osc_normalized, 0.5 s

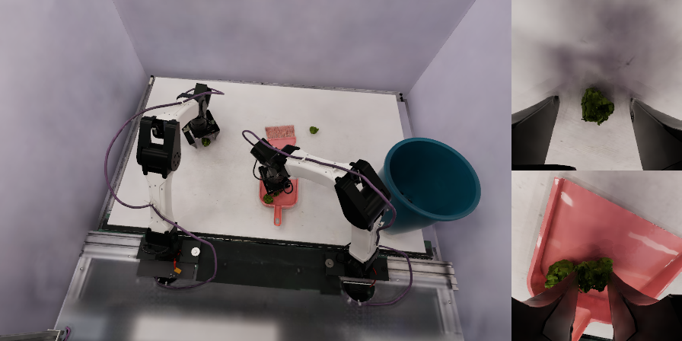R 236 -30 30, 20 7 -98, 43 -90 2, 27. L 436 265 16, 21 14 -97, 58 -82 0, 74. Camera -161 19 947, 46 3 -89, 8 -100 1

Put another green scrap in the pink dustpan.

[0.003, -0.002, -0.001, 0.000, 0.000, 0.000, 0.40, -0.002, 0.004, -0.007, -0.002, 0.004, 0.004, -0.77]
